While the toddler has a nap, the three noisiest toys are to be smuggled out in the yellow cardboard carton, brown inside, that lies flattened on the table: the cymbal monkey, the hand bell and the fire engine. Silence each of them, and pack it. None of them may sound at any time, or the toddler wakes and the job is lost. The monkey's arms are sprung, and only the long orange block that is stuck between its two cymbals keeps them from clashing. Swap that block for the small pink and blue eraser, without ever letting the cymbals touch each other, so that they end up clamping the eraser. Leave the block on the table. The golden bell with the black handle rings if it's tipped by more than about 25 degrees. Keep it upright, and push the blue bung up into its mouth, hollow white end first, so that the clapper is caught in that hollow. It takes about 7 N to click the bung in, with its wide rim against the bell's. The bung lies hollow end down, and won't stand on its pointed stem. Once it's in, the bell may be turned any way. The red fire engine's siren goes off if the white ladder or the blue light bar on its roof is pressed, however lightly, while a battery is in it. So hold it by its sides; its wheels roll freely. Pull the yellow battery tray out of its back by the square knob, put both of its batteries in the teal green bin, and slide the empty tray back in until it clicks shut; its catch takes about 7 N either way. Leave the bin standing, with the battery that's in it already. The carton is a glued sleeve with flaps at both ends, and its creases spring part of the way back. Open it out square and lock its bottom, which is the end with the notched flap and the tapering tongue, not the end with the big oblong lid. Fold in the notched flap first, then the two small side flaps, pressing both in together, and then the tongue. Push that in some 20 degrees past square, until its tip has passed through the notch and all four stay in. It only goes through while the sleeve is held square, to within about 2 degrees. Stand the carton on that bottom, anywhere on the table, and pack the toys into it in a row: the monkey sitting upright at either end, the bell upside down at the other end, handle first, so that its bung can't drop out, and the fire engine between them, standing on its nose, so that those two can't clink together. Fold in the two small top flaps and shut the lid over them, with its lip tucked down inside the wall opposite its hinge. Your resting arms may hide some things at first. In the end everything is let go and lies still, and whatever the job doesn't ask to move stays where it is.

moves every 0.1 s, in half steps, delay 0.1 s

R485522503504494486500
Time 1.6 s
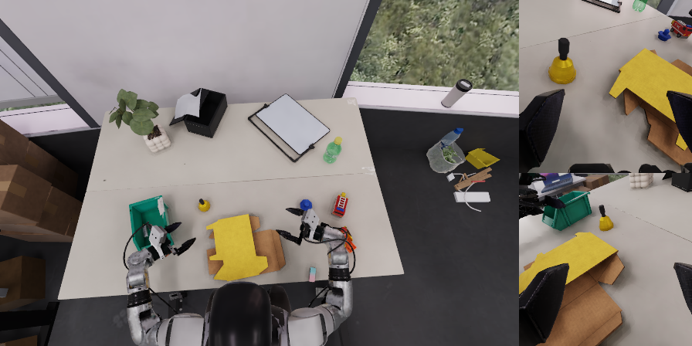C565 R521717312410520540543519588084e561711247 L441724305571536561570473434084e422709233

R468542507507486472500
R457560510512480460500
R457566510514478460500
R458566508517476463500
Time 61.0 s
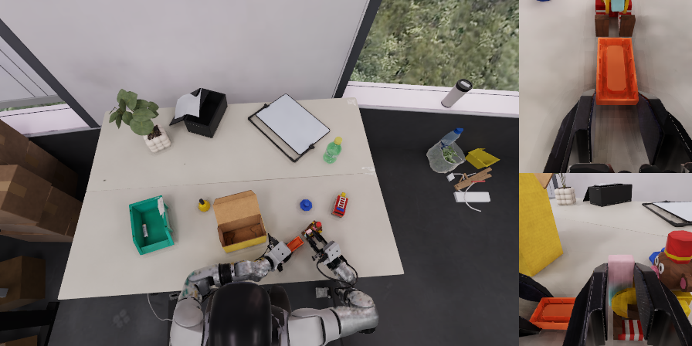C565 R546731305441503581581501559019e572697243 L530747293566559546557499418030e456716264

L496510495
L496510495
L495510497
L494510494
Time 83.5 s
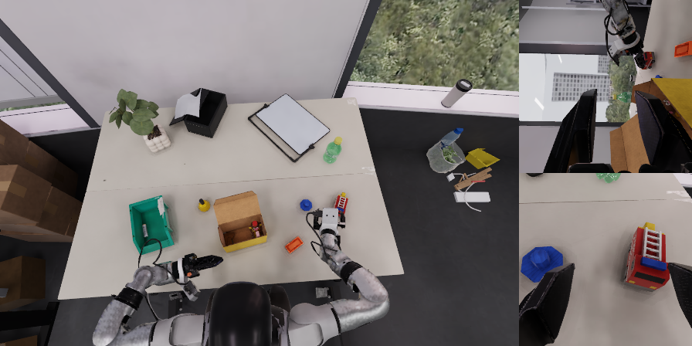C565 R568730324526548583596481481074e574680251 L476697278597501526500600497030e412683232

R517506494508512514500
R513504494506510513500
R511506493506508513500
R514508492505510515500
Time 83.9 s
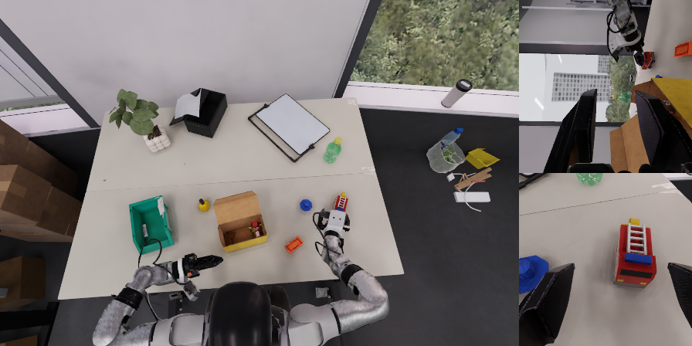C565 R573731323530546584595489471074e574681250 L476697278597501526500600497030e412683232

R514508492505510512500
R514508492505510512500
R515510490505510512500e502516485
R509508493504506509500e504514486
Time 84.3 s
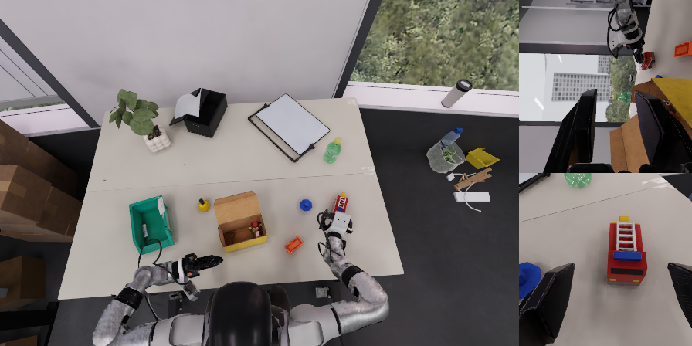C565 R575731322533545583594496465074e574682249 L476697278597501526500600497030e412683232

R502498501503502506500
R498494503
R497502498
R498504496
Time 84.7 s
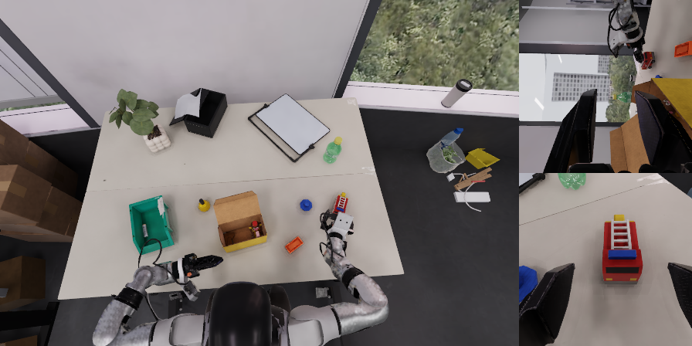C565 R576732322533545583593499463074e574684248 L476697278597501526500600497030e412683232

R500504496
R500502496
hold
hold
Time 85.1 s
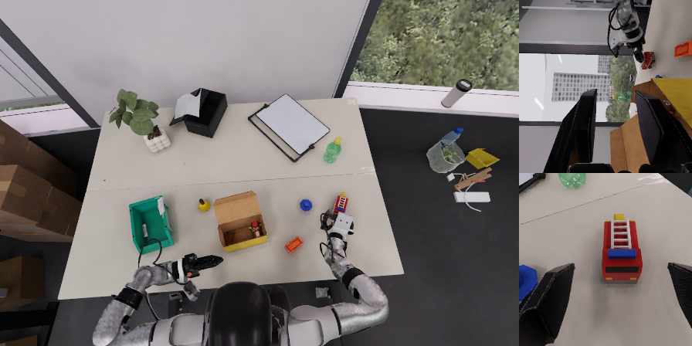C565 R577732322533545583593499463074e574684248 L476697278597501526500600497030e412683232

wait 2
R507516511
R514532524
R519544532
R520542530
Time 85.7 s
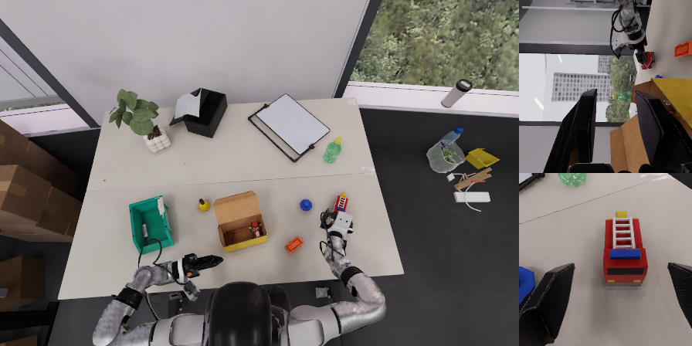C565 R577735324532545583593501463074e573687249 L476697278597501526500600497030e412683232

R518530520
R517522519
R510518522
R508516521
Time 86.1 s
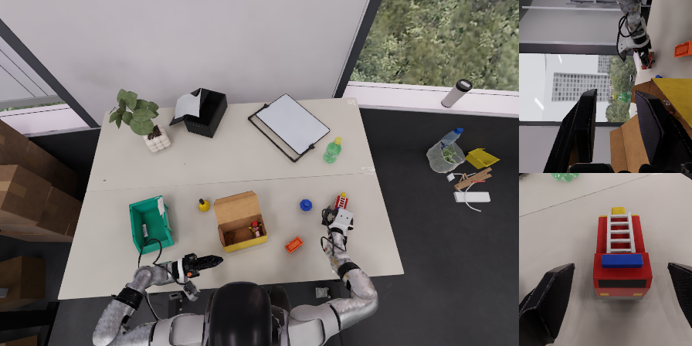C565 R580740328533545583593501463074e571692252 L476697278597501526500600497030e412683232

R511512516e490522506
R506512513e491522504
R503506518
R505500519
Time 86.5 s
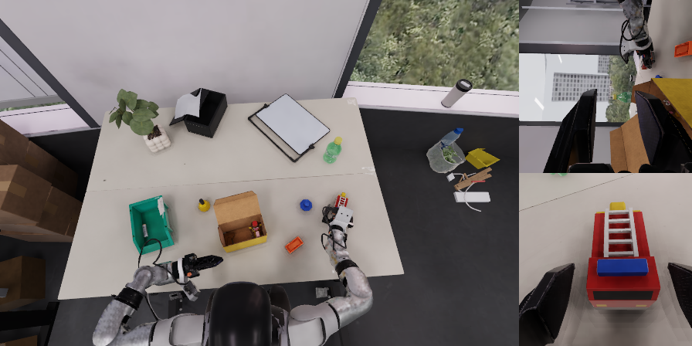C565 R581743331533546582593501463074e569695253 L476697278597501526500600497030e412683232

R503504515
R501504514
R498502511501498498460
R498500508501498498460
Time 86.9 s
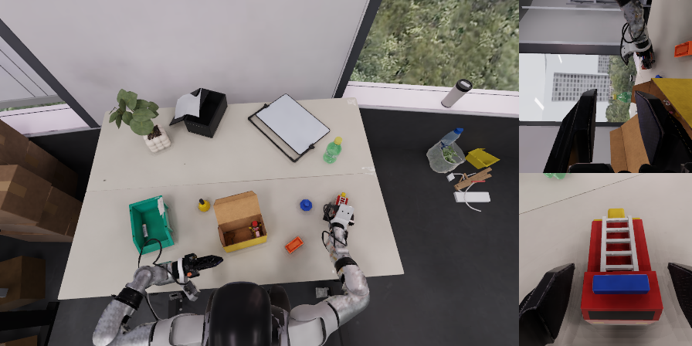C565 R582744333533546582593501462068e568696255 L476697278597501526500600497030e412683232

R495498504501498498460
R495498504501498498460
R495498504501498498461
R496498502501498498460
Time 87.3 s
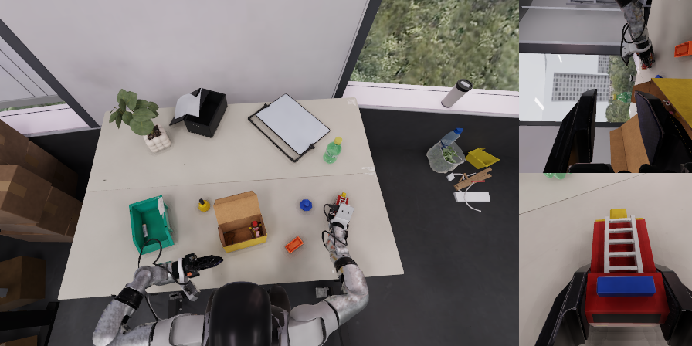C565 R582744333533546583593501463040e568697255 L476697278597501526500600497030e412683232

R495500504501498498460
R496500502
hold
hold
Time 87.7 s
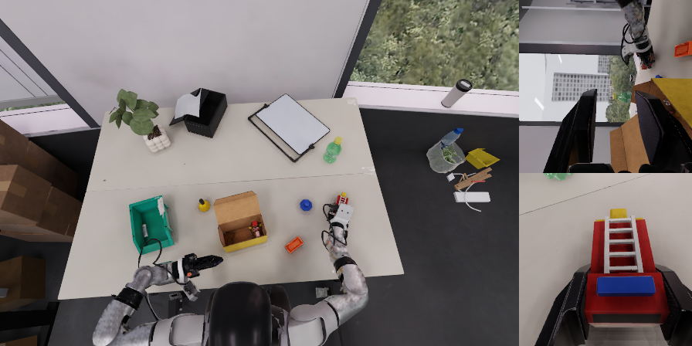C565 R582744333533545583593500463040e568697255 L476697278597501526500600497030e412683232

hold
R498472499500498500490
R494446499500496500490
R482440494506484501490
R460456493510470506490
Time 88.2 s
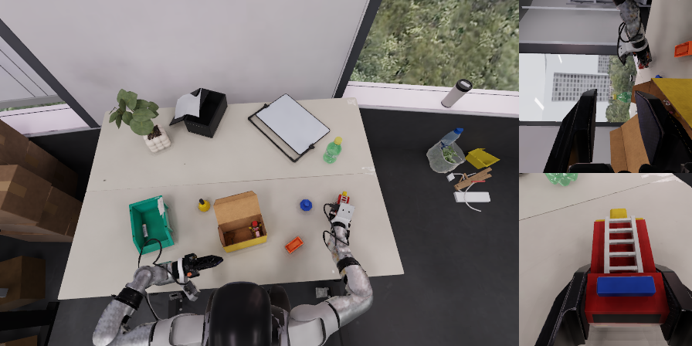C565 R582739333532545584594497466040e570693254 L476697278597501526500600497030e412683232

R450464490515462506490
R449462489518458506490
R446460489520454505490
R444460488520454505490
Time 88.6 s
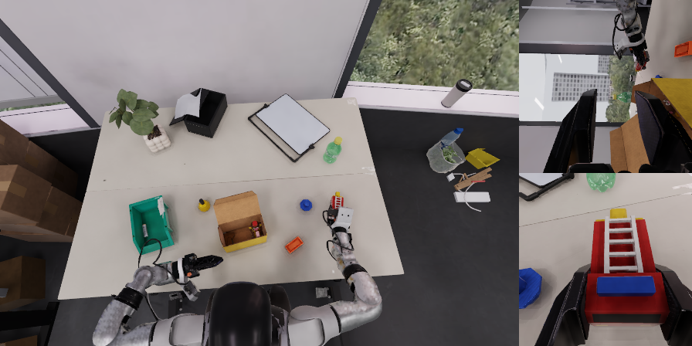C565 R575735330511541591599503487040e573689249 L476697278597501526500600497030e412683232

R445460487519454504490
R445458484519454504490
R446458482519454504490
R445460479516454505490
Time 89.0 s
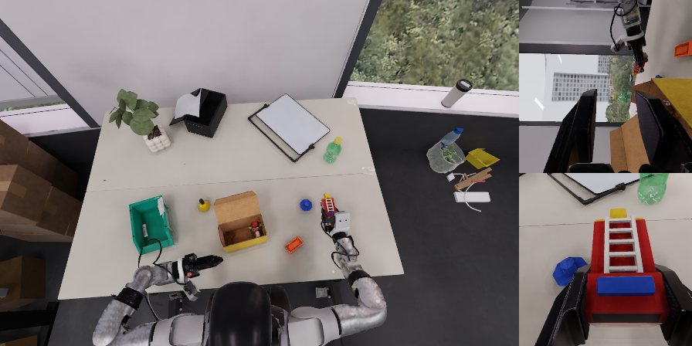C565 R565730326484533593599505515040e574687246 L476697278597501526500600497030e412683232

R446458478516456505490
R450460475514456504490e504498486
R447460476514456504490e502502489
R447458476514454504490
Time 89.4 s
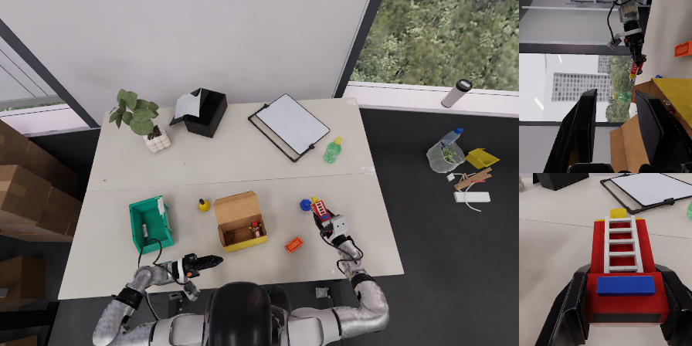C565 R555725322457525587590506542040e575686244 L476697278597501526500600497030e412683232

R445456475514454504490
R447460471514454504490
R445458470512454503490
R447456471512456503490
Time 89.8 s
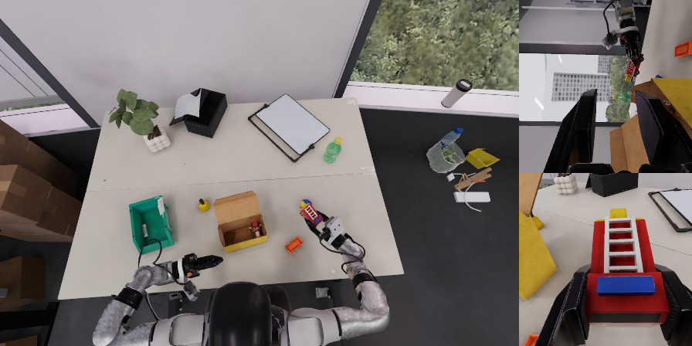C565 R545719317434519573574504567040e575686244 L476697278597501526500600497030e412683232

R445458468509456501490
R444460465509454501490
R445460463507454500490
R445460463505454499490
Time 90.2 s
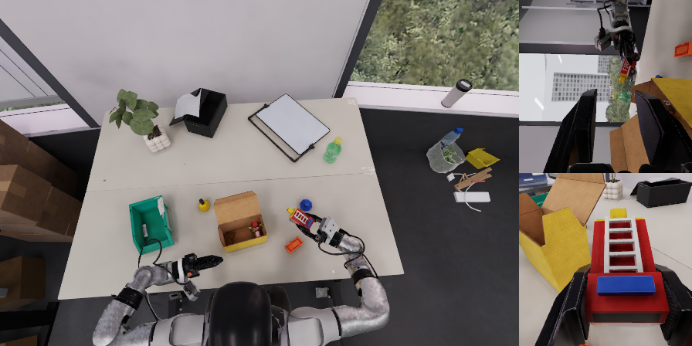C565 R534713311416516552553500585040e575685245 L476697278597501526500600497030e412683232

R443462459504454498490
R443462459503454495490
R444464458502456492490
R442466457501456491490
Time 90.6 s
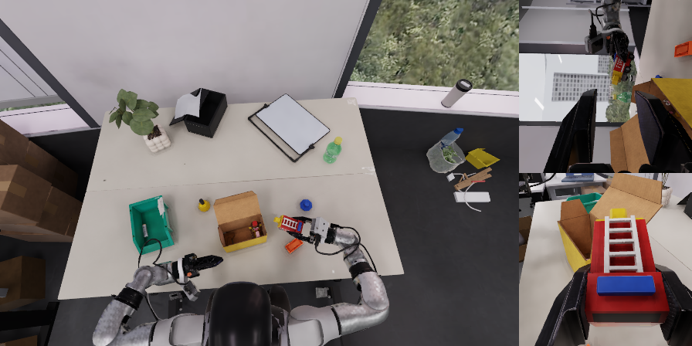C565 R524707304405517526526496596040e574683248 L476697278597501526500600497030e412683232

R441470454499456490490
R441472454498456487490
R441478454496456486490 L508500502
R445484456496458484490 L516500505
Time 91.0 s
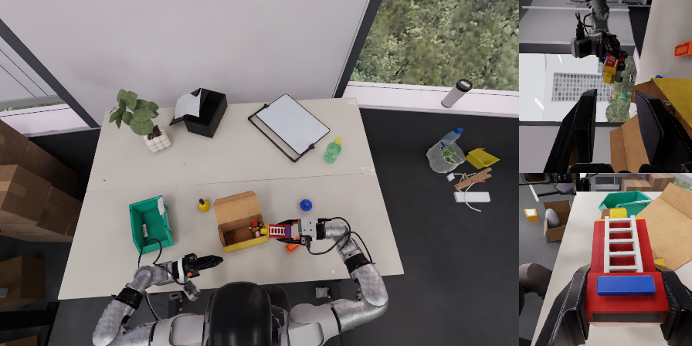C565 R514701296403525500498494600040e573680252 L476697278597501526500600498030e412683232

R464492470494472490490 L514500504
R471496474494476490490 L512500503
R473496475494478490490 L512500503
R468492475495476488490 L515498502
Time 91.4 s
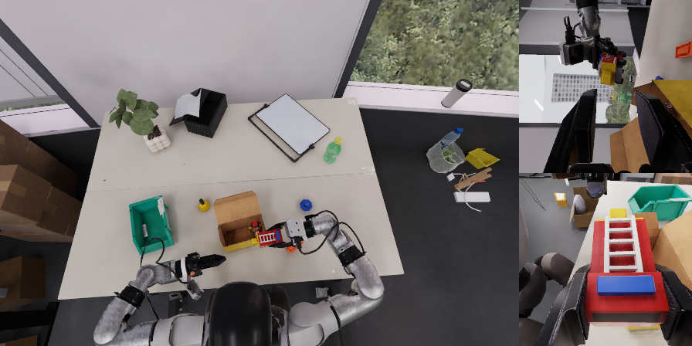C565 R507700291408533482479496598040e571680257 L478697278597501526499600498030e412683234

R479494481495484493490 L511500502
R481496484496486495490 L509500501
R483496485496486495490 L508500502
R481494484496486495490 L509500501
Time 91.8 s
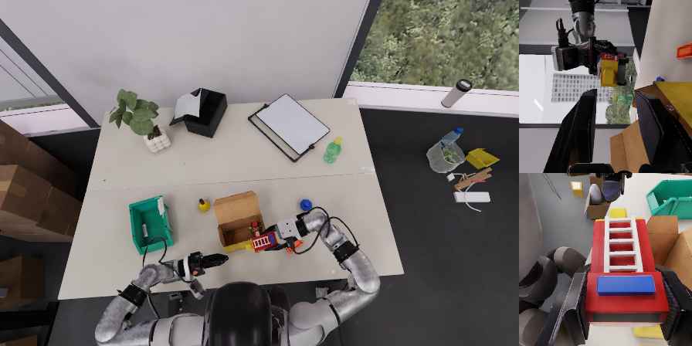C565 R504700288412539472469499595040e569679261 L480697279597501526499600498030e412684235

R485492486496488495490 L508500502
R485494486498488496490 L509500501
R483492485498486496490 L509498501
R486494487497488498490 L507498500
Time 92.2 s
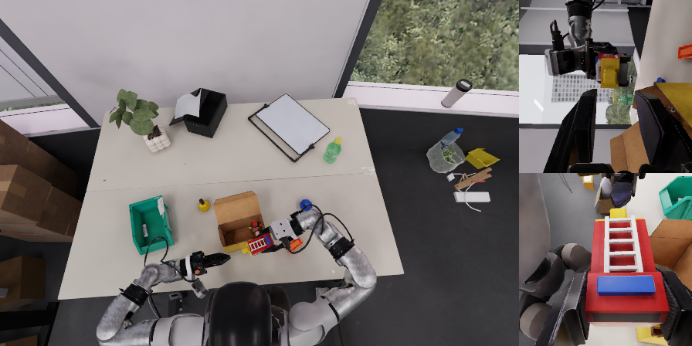C565 R501700286417543465462501592040e568679264 L481698279597501526499600498030e413685235

R491494492497494501490
R495494497
R497492498
R497492498
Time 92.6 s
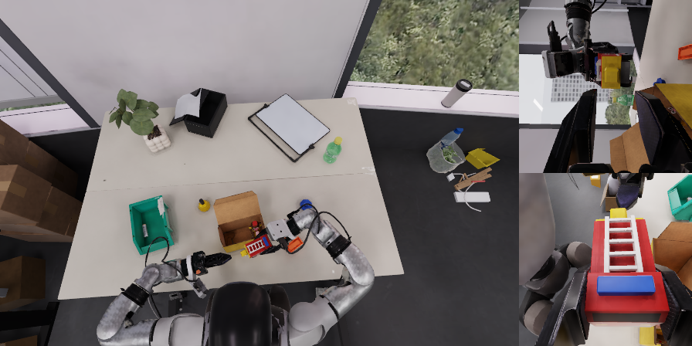C565 R500700285419544462459503591040e567679265 L482697279597501526500600497030e413685236

R497492498
R497492498
R497492498
R497494498
R498496499
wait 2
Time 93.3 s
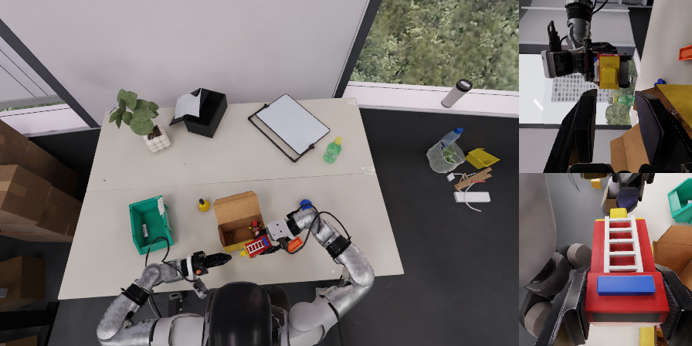C565 R500699285418543461458503591040e567679265 L482697279597501526500600497030e413685236

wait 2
L515496502501498503500
L529492506500496504500
L535488504499496506500
L523494504
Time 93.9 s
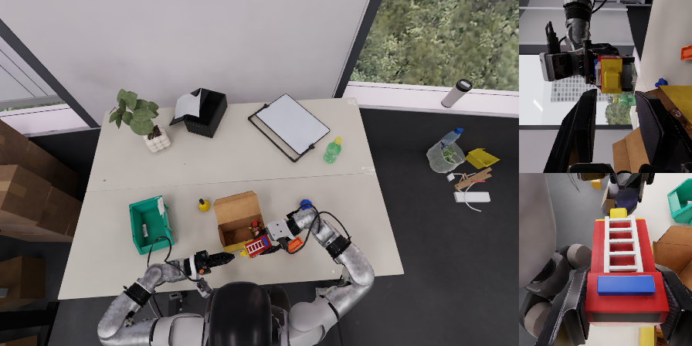C565 R500699285418542461458503591040e567679265 L485696280596502527498600498030e413686237

L519500504
L518504506
L519504504
L517506503
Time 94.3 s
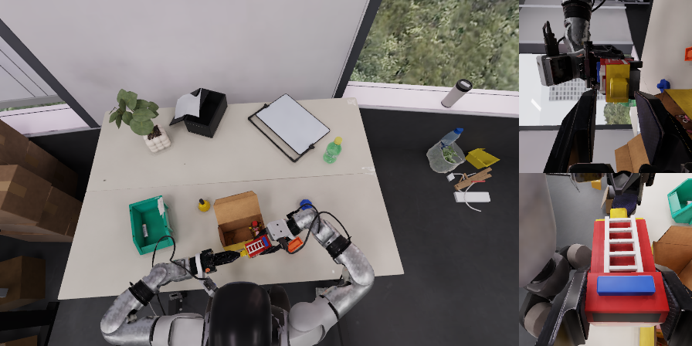C565 R500699285418542461458503591040e567679265 L489695281596503527497600498030e413687239

L515504502
L512502503
L511502502
L511502502
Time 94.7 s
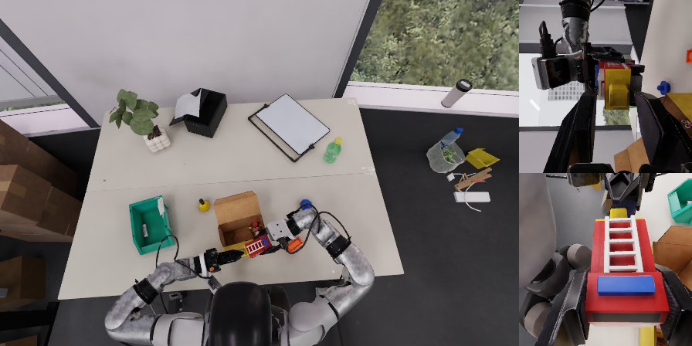C565 R500699285418542461458503591040e567679265 L491696281596504527497600497030e414690241

L506502501500500500470
L503502499500500500470
L500502500500500500484
L500500500500500500487
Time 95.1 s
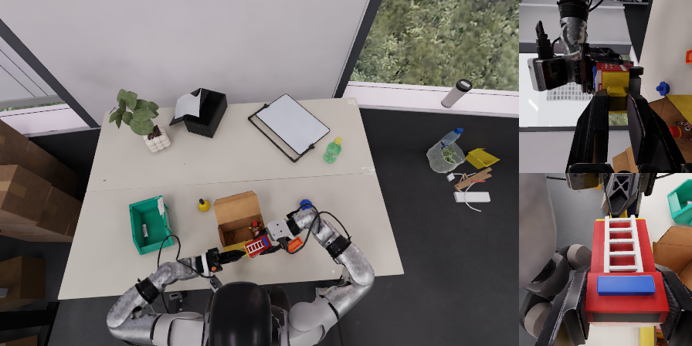C565 R500699285418542461458502591040e566679265 L492696281596504527496600496014e414691241

L500500500500500500487
L500500500500500500487
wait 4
L490500494
L478498490
L470498487
R505502503 L468498488
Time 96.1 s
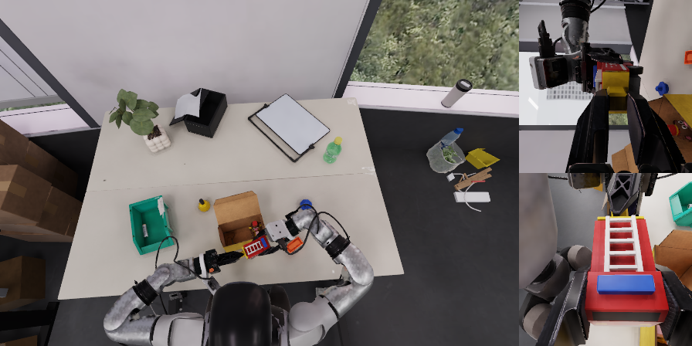C565 R499699284418542461457502590040e566679265 L490696280596504528497600495014e413688239

L459498483
L450496478
L448494479506502501490
L455494483507502504490
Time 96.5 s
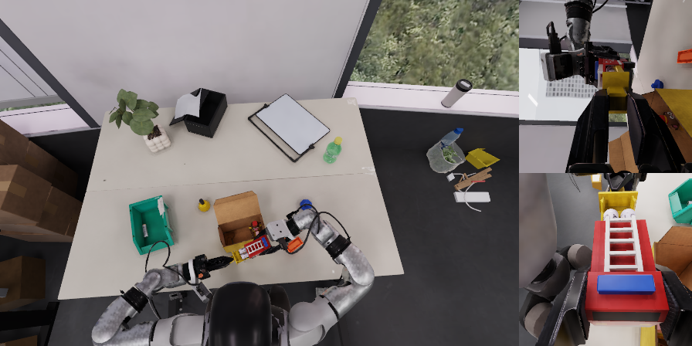C565 R500699284418542461458503591040e566679265 L482696277596503529499600493014e412681233

L462494485509502505490
L477496491507502504490
L481496493
L481498493
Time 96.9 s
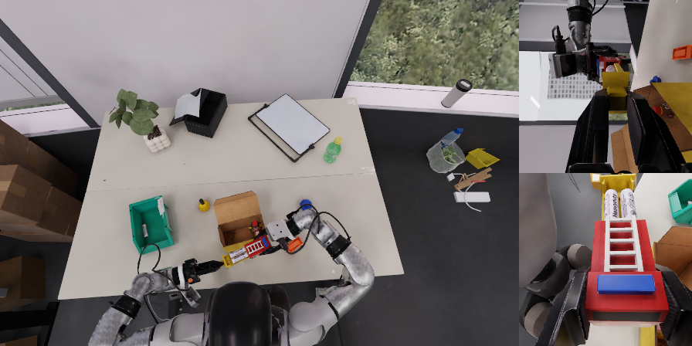C565 R500699284418542461458502591040e567679265 L477695274596504528497600497014e412680228

L479498492
L481498493
L483500493
L482500494
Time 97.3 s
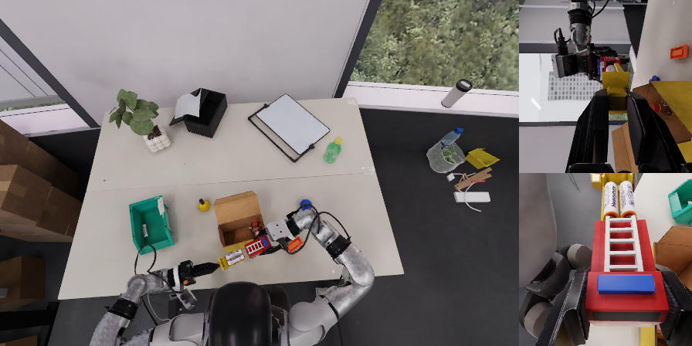C565 R500699284418542461458502591040e567679265 L474695273596504528496600497014e413681225

L483500493
L488500497
L494500499
hold
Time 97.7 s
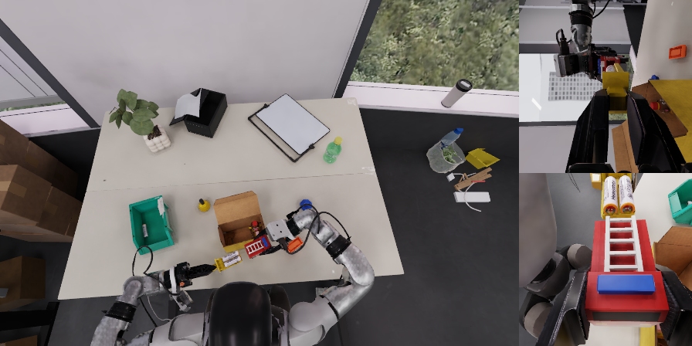C565 R500699284418542461458502591040e567679265 L472695272596504528496600498014e413681224

hold
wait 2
L478508510497482501490
L460516521495466501490
L446520529494456503490
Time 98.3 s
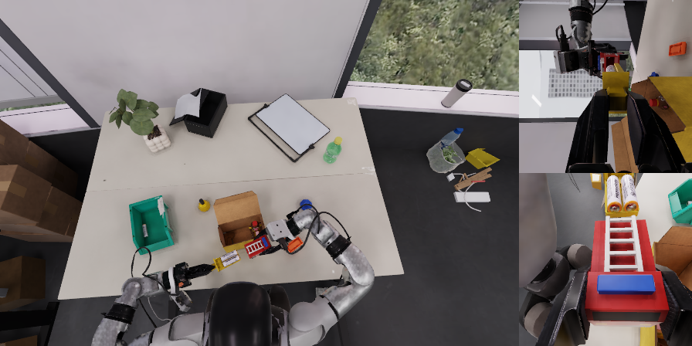C565 R500699284418542461458502591040e567679265 L470696272594505533497600496014e413682222

L444518532494456506490
L440518535494456506490
L438518535493454508490
L436518534491454507490
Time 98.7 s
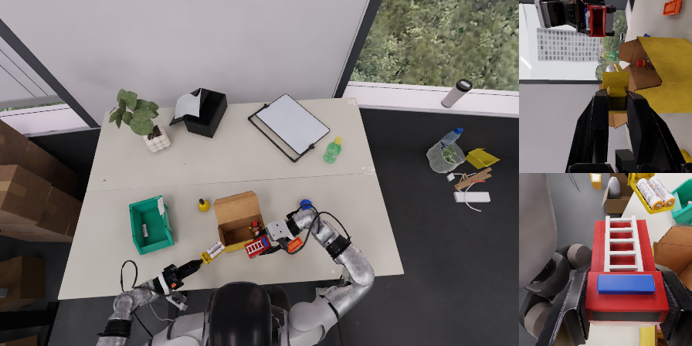C565 R500699284418542461458502591040e567679265 L460700277582509556495599490014e416683213

L434518533490454506490
L432518532490456506490
L431520534490454506490
L430520533487454506490
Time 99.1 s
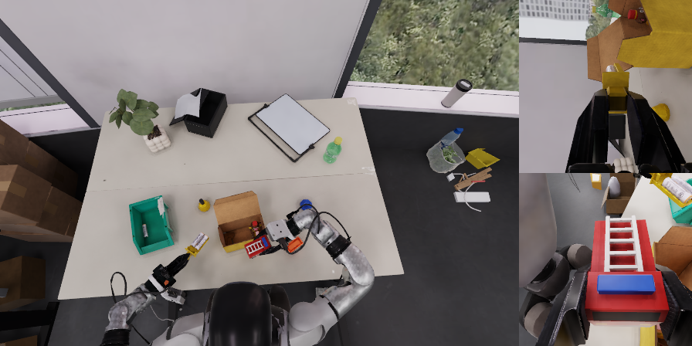C565 R500699284418542461458502591040e567679265 L448704283564517575495598483014e418682209

L428522532485454505490
L429520530484456504490
L426520531485454503490
L425520530484454504490
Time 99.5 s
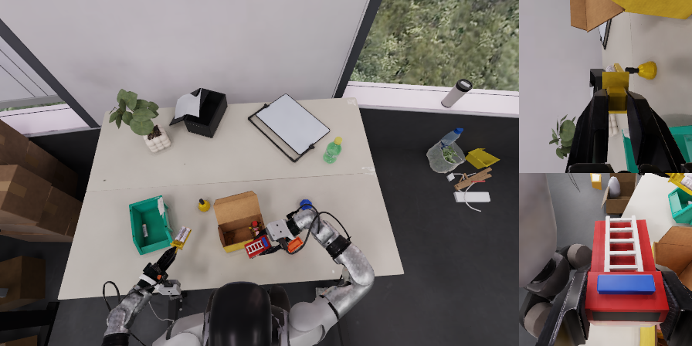C565 R500699284418542461458502591040e567679265 L436707288541526587498596473014e419681207

L426520528482456503490
L427522527480456502490
L424520527480456502490e493506512
L424520527480456502490
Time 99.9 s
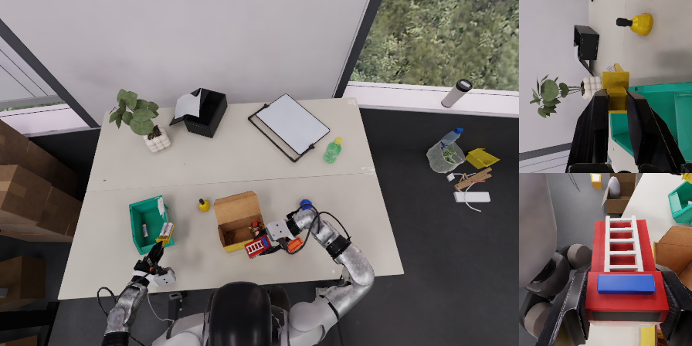C565 R500699284418542461458502591040e567679265 L423711293516536592505593462014e418681208

L428520525478458501490
L431524522477460500490
L431524522478460501490
L446536522486470501490
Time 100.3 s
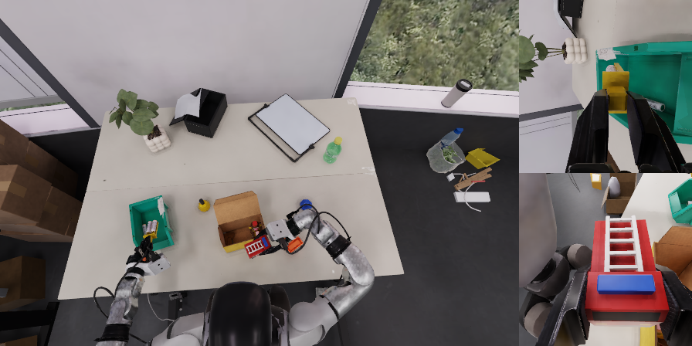C565 R500699284418542461458502591040e567679265 L412715297495548588514587453014e416681213

L465546521490482501490
L479554520495490501490
L487550518
L489546510
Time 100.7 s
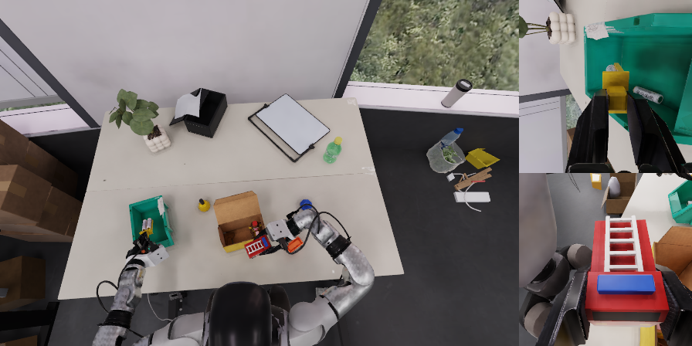C565 R500699284418542461458502591040e567679265 L407722302486552584519585451014e414682220

L493530505
L494522506
L497516510
L498514511
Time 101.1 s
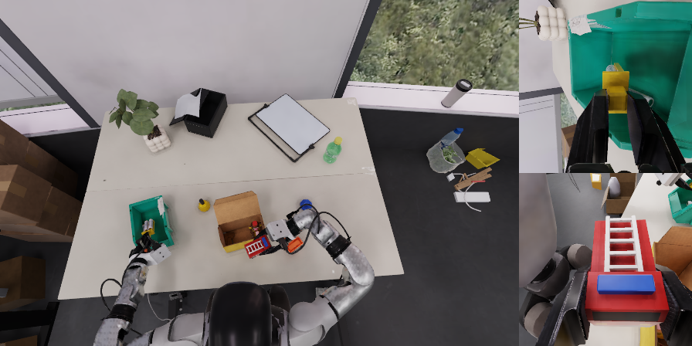C565 R500699284418542461458502591040e567679265 L406728303485553583521584450014e413684223

L498514508
L497512510
L497512510
L497514510
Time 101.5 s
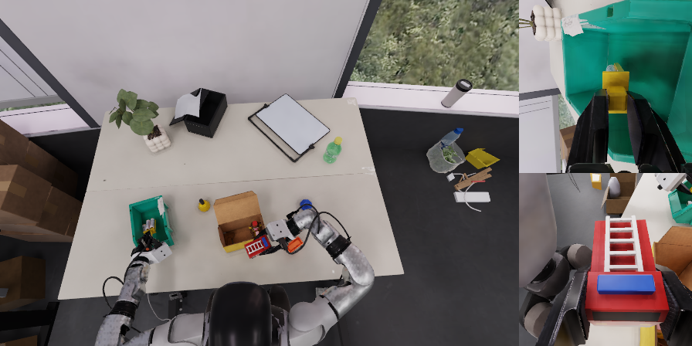C565 R500699284418542461458502591040e567679265 L406731304485553583521584450014e413686225

L499508506507480465490
L500500504512458428490
L499496502516442401490
L498484508520438398490
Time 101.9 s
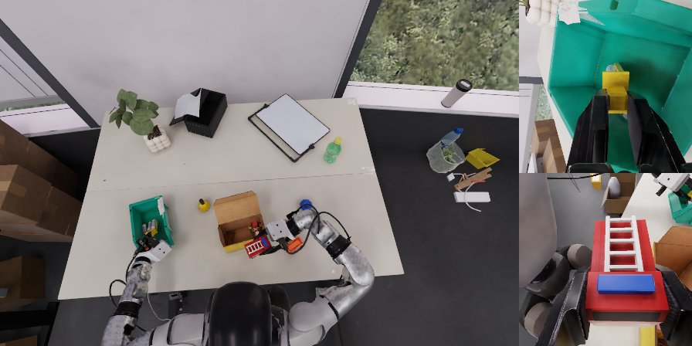C565 R500699284418542461458502591040e567679265 L405733305486554583550576459014e415692224

L500488507517438396490
L503496502513440394490
L504498500513440394490
L506502497514440392490e539564509
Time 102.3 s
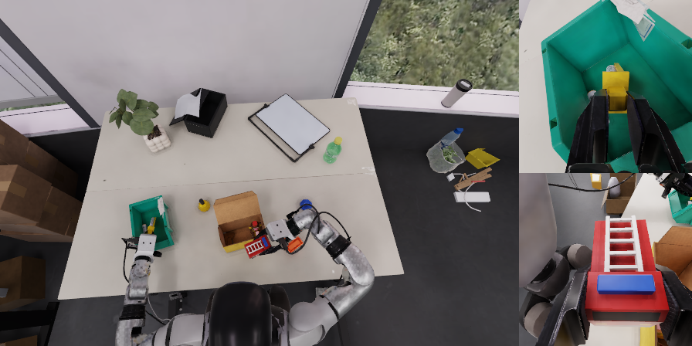C565 R500699284418542461458502591040e567679265 L405732306485552584595531498014e419702223

L506502497514442392490
L507502495514442392490
L504498498509464433490
L505500496502486469490
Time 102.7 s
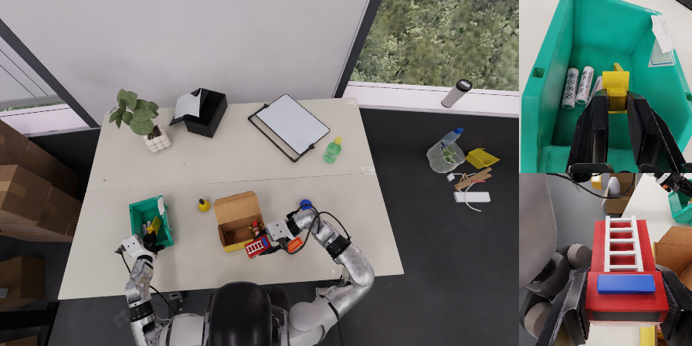C565 R500699284418542461458502591040e567679265 L406733306487552584589468534014e426712226

L501494498
L503494502
L504494505
L504494505
